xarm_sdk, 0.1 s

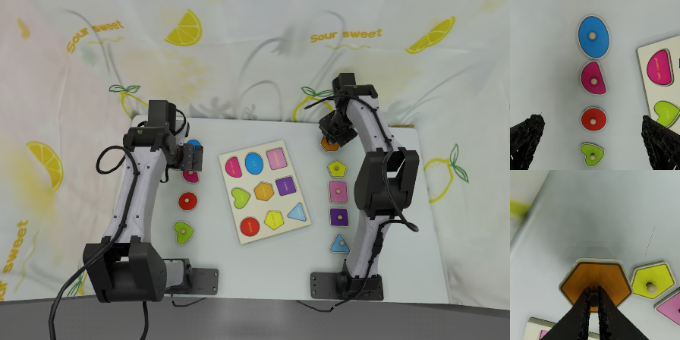R 430 -200 60, 2 -1 -100, -79 -62 -1, 9. L 304 242 148, 23 -1 -97, 0 -100 1, 93. Camera -5 42 910, 36 -1 -93, 3 -100 2
right.set_servo_cartesian([430.5, -199.9, 59.7, -179.3, -1.2, -51.8])
right.set_gripper_position(84)
left.set_servo_cartesian([304.5, 242.3, 148.1, 179.5, -13.6, 0.0])
left.set_gripper_position(843)

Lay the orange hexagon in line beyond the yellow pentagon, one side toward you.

right.set_servo_cartesian([433.7, -213.9, 66.6, -180.6, 0.4, -55.5])
right.set_gripper_position(0)
left.set_servo_cartesian([301.0, 242.3, 161.1, 179.8, -14.9, -0.2])
left.set_gripper_position(848)
